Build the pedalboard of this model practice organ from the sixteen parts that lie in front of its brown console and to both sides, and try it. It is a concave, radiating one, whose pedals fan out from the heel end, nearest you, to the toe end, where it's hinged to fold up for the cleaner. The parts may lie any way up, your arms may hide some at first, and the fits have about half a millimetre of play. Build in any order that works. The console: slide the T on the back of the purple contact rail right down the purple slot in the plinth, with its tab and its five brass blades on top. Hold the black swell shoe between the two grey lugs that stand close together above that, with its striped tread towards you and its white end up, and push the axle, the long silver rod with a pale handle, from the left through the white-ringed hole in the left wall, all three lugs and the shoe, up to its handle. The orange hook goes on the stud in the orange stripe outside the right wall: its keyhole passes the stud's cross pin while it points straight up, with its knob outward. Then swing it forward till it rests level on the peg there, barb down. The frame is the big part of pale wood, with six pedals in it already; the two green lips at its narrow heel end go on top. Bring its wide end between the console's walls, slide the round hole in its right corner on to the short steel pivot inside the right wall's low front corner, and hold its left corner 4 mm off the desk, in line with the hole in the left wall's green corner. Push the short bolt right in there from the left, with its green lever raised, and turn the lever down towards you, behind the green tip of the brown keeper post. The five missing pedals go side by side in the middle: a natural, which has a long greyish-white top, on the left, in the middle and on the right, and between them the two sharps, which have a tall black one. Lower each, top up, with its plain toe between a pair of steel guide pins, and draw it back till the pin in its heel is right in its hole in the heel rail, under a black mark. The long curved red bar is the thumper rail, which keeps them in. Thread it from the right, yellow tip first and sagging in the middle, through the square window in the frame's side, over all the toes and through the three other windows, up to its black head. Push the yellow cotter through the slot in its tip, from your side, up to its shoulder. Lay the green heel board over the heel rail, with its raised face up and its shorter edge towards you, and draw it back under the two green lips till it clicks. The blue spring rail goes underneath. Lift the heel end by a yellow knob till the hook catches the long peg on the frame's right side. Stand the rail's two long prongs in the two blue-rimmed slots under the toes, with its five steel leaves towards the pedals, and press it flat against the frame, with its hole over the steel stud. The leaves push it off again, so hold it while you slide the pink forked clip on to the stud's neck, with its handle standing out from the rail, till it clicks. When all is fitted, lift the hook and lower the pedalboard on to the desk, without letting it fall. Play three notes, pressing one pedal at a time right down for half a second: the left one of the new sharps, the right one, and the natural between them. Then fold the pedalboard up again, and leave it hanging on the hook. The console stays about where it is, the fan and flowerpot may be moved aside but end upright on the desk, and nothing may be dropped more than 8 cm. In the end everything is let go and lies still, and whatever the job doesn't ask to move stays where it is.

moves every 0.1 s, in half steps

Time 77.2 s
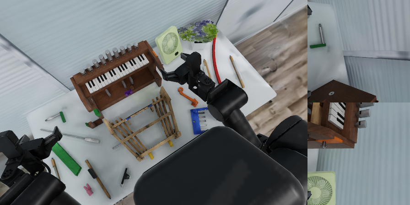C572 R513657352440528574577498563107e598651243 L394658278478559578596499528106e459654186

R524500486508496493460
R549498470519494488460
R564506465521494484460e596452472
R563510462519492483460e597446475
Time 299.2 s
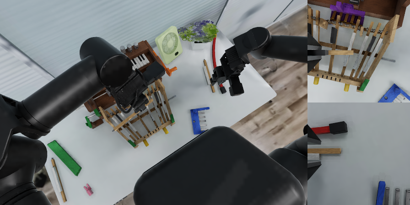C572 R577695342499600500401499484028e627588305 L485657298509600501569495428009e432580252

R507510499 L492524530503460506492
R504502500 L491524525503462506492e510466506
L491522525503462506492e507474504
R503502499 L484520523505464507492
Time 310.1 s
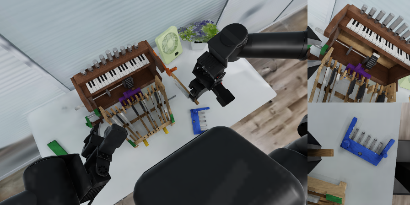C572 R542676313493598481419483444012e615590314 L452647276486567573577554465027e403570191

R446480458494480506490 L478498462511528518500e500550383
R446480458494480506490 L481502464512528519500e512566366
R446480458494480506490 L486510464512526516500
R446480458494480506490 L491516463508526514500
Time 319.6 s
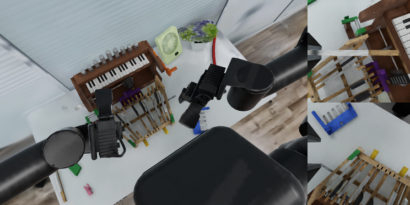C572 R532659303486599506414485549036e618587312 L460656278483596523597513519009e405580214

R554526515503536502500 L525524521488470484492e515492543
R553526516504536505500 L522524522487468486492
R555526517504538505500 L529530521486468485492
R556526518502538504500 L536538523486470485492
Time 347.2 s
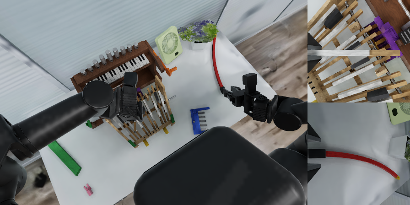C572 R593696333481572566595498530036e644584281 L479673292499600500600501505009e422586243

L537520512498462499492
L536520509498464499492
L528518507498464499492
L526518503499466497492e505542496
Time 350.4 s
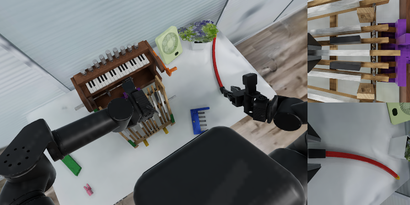C572 R593696333481572566595498530036e644584281 L487692295500600500585500552009e428603243

L501524498
L500514500
L502506497e501514494
L505502491e499514493
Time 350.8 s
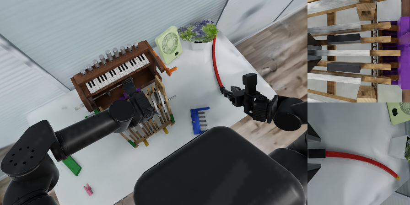C572 R593696333481572566595498530036e644584281 L487695295499600499585501552009e429605243

L509500489
L508498491
L507498488
L508500486
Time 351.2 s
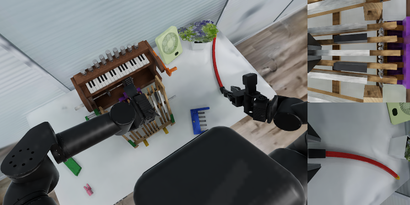C572 R593696333481572566595498530036e644584281 L489695293500600500585500552009e428606242

L505502491
hold
hold
hold
L501500498500500500514
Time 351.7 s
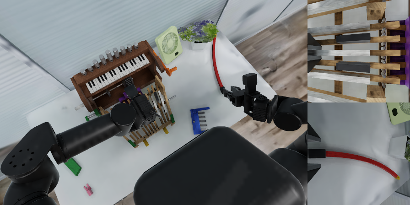C572 R593696333481572566595498530036e644584281 L489695292500600499585500552010e428606242

L500500500500500500506
hold
hold
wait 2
R498520508 L500470500
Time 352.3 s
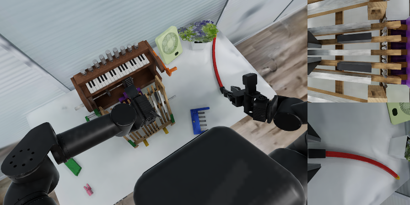C572 R593696333481572566595498530036e644584281 L490695292500600499585500552015e428606242

R497536514501500498500 L500446500
R495538513 L501440507
R496522507 L499464506
R498516503 L498470503
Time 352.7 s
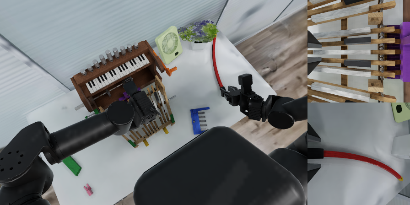C572 R592702336481572567595497530036e639589289 L490686292500600499585501552015e426602242

R500516504 L500470500
R498516503 L500468504
R499514502 L499474502
R499510502 L499478502
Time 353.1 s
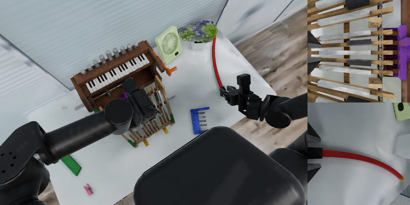C572 R592704337481572567595497530036e636591293 L490681292500600499585501552015e425600241

R499510502 L499482502e499478506
R499508502 L501484503e499478506
R500508500 L498484503
R500508500 L502484501
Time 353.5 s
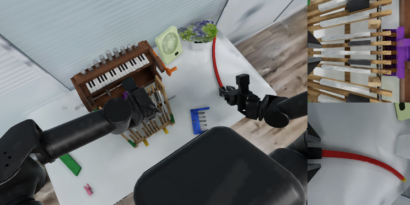C572 R591706338481572567595497530036e635592294 L489678292500600499585501552015e424597242

R500508500 L502486501
R500504500 L499490502
L499496502
hold
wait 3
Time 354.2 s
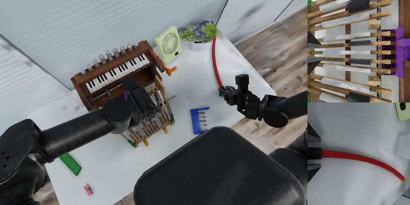C572 R591706338481572567595497530036e634592295 L490677292500600499585500552015e424597242

R501502498500502500463
R501500498500502500463
R500500500500500500477
R500500500500500500481
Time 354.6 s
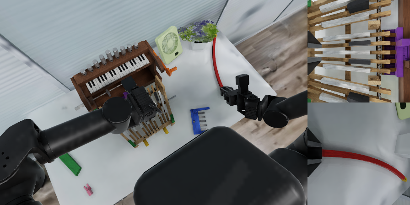C572 R592706338482572567596497529020e635592295 L489676292500600499585500552015e424597242

R498500499500500500481
R498500499500500500481
R498474499 L497498494491486495514
R498450499 L494498490484474488514
R511434518504498500490 L488500489484474488509
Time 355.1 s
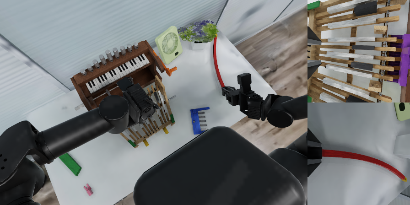C572 R592701337482573566595496531020e640588287 L489676291505600492579501561026e423598241

R521430532507496499490 L486500485487478490500
R530430536508498498490 L487500483490480490500
R520448525507498499490 L490500485492486493500e487526474
R518450524507494495490 L488500481493486492500e484530468
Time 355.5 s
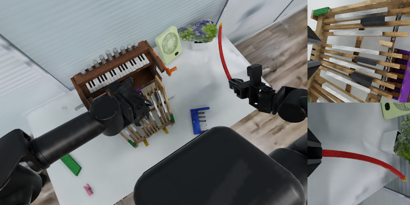C572 R597690342481571568594493534020e647581273 L486675288512598486570501571027e420601236

R520442525510488490490 L488500472491482488500
R524432534513486489490 L478500469490480490500
R516456521508490493490e504470481 L486500480493486492500
R514452524511488493490e501470487 L480500475494484490500e481526452
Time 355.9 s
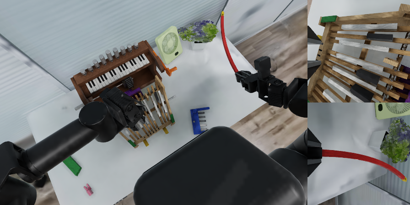C572 R601679347479567571589484542020e648575267 L483674283521596483561501579027e416603228

R513444526512480486490 L473498462493478489500e475530435
R516446528512484486490 L473502459493480489500
R515444527515482486490 L470498455493480489500
R513438530517476482490 L461496450493476489500
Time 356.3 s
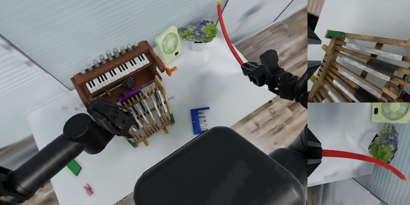C572 R604670351476564573581472551020e649570263 L478673276530594482550501586027e411606218

R509458521511484488490 L473500466495484493500e487520438
R509458521513484489490 L474502460495484493500
R510448527517476482490 L467498449496478491500
R512440535521474480490 L456500440496474491500
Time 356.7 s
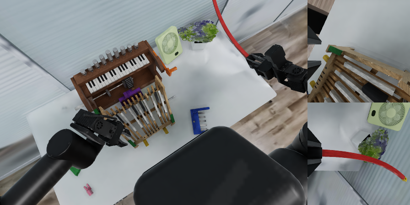C572 R606658357470558576566455560020e648566260 L470672267539591485536500593027e408609200

R509444533521474480490 L457500439496476491500
R506448529521474480490 L457502439498478492500
R505448528520474481490 L458504437497478494500
R505450528520474481490e496484507 L459504435497478494500
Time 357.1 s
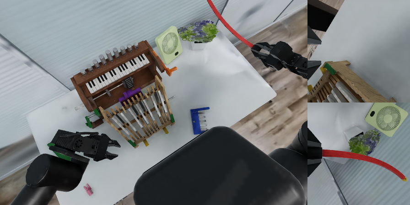C572 R607648363463552577546438564020e648564259 L460671256545589491520499598027e409610180

R505452528521472480490e495484509 L460504436498478496500
R502458524519472479490 L460508433497478498500
R501458526518474480490 L460508433498480496500
R498458524520472481490 L461510432497480498500
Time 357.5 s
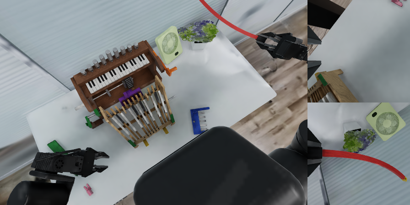C572 R607639367454548575522424561020e647562260 L451671245547588499505498600027e414608161

R498460524521472480490 L463514428496478500500
R497462526521474480490 L463514428496478500500
R494460527520474481490 L463514428496478500500e553496422
R492462523520472481490 L464516429495478501500
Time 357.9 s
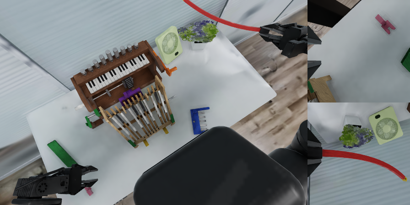C572 R607632371447545571497415552020e647563263 L441672233545589506489499599027e422606146

R492462523520472481490 L464514434496478502500
R492466523520472481490 L461512439498478503500
R490466522520472481490 L458514440497476505500
R488468521522474482490 L457516441496474507500
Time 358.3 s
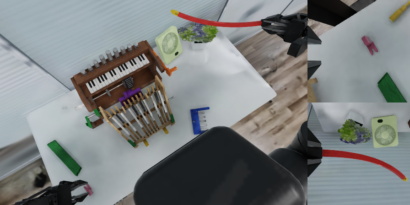C572 R605626375439544566474411537020e647565268 L433674221540591511473500596027e436608134

R487468523522474482490 L457516441497474510500e547480458
R485470519520472481490 L457520441496474511500e540472463
R484470521520472481490 L460524436491474511500
R482474520520472481490 L461528439490472513500
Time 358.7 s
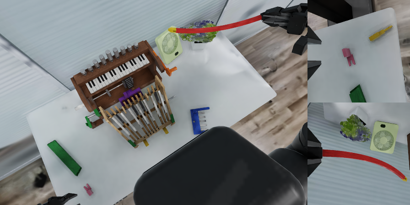C572 R603622378433546558455412517020e646568273 L423678210529595515456500590027e445606127

R478474518522472482490 L460530445491470516500
R478478515522472482490 L464536450488470516500e523484483
R476480514520472481490 L468540452486470517500e513482489
R471484511519472483490e489502528 L477544459484470516500
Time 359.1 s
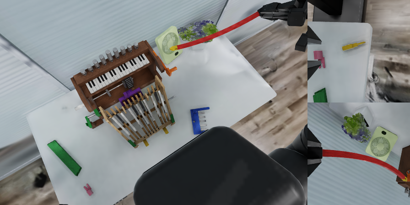C572 R599619381428548551441419493020e644570279 L414685200513599511436500577027e450604125

R467488509521472484490 L486548469484470516500
R464504503518472480490 L495554481485472514500
R459508500518472480490 L496558491483472513500
R447520493518474485490 L502534501491486508500e471512518
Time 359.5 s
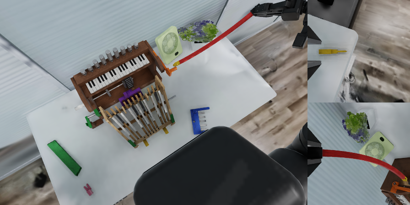C572 R593621381427552544434431471020e642571283 L412696195501600501421500561027e448608127

R441532487517476487490 L504510509
R447542479508482491490 L501500503
R458536481503490495490
R469534482502494497490
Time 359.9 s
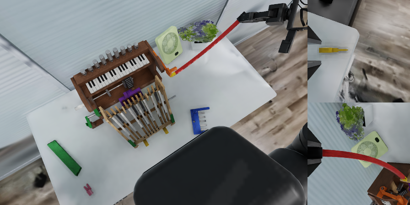C572 R583628379426554539433438459020e642572284 L412696196500600501421499561027e446608128

R482520487
R489518491
R490518494
R489522491
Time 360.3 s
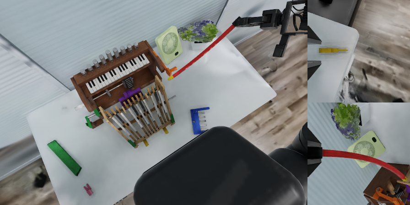C572 R581632377426554539433438459020e642572283 L412696196500600500421499561027e446607128

R491518492
R491514492
R492512493
R492512493
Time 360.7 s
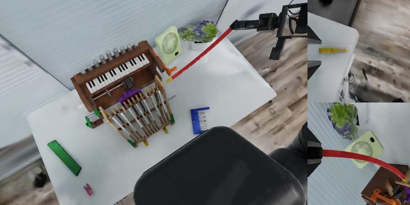C572 R580634377426554539433438459020e642572283 L412696196500600500421499561027e446607128

R492512493 Le493492501
R494510494 Le493492501
R497506498
R497502498
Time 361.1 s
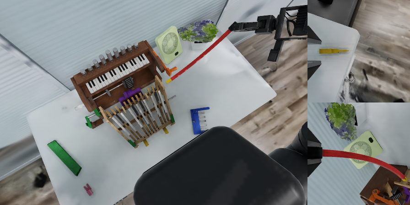C572 R579636376426554539433438459020e642572283 L412696196500600500421500562027e445607128

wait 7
R490510494
R482518492498498503490
R484518491
R490514494
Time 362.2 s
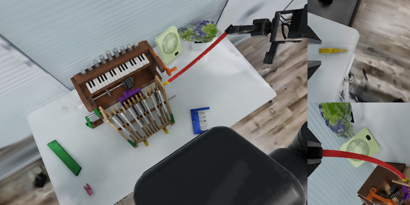C572 R576639375424554538435437459020e642573284 L412696196500600500421500561027e445607128

R492512493499500502490
R492512493498498503490
R491512495
R493512496499500502490
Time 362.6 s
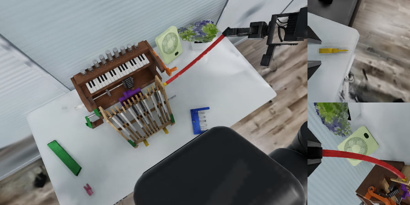C572 R574641374423552537436435459020e642574285 L412696196500600500421500561027e445607128

R494512494
R494510494497500501490
R498506496
hold
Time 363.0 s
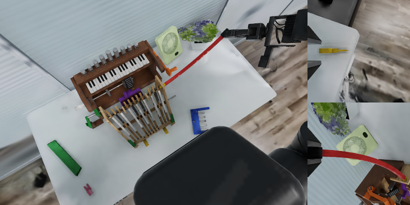C572 R573642373423552537436434459020e642574285 L412696196500600500421500561027e445607128

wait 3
R487520490498500503505
R472538480493498508500
R465546473491498508500
R463544472493498508500
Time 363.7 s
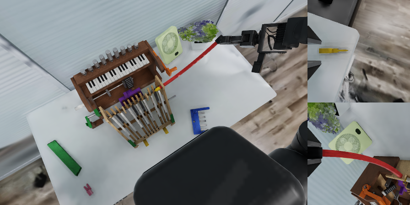C572 R568649369420550534440430462020e641576287 L412696196500600500421500561027e445607128

R461544471493498508500
R460544473493498508500
R465538476495498509500
R469534478495500509500
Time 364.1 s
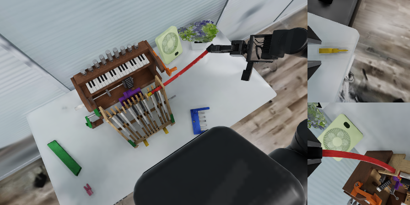C572 R561657365417546532445425464020e639579290 L412696196500600500421500561027e445607128

R471532481494500506500
R470528480494498506500
R469528478496498507500
R472526480496500507500
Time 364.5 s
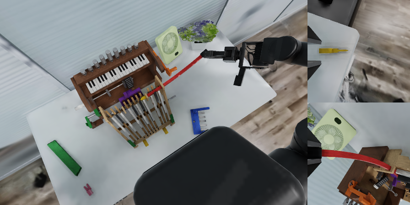C572 R555662361415543530449421466020e638582292 L412696196500600500421500561027e445607128

R471526479494500506500
R469526478495498504500
R469524478496498507500
R470524480496500507500
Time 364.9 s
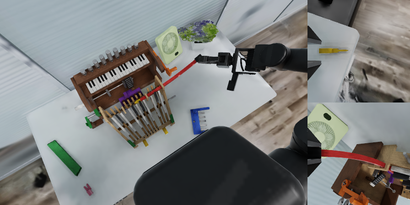C572 R549667358413540529452418469020e636585295 L412696196500600500421500561027e445607128

R471524479496500507500
R471522479496500507500
R470522480494500506500
R466522478494498506500
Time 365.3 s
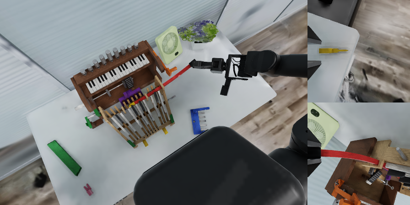C572 R543672354411537528456415472020e634588297 L412696196500600500421500561027e445607128

R468522479497498505500
R470520480497500505500
R470520480496500507500
R469520478496500507500
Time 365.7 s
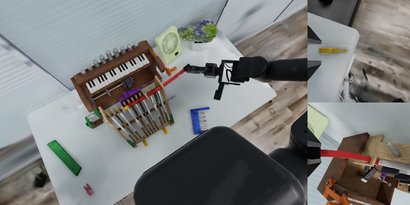C572 R537676350410533527460412474020e631592300 L412696196500600500421500561027e445607128

R461524475495500509500
R454526472494500510500
R451526470494500510500
R452526471494500510500
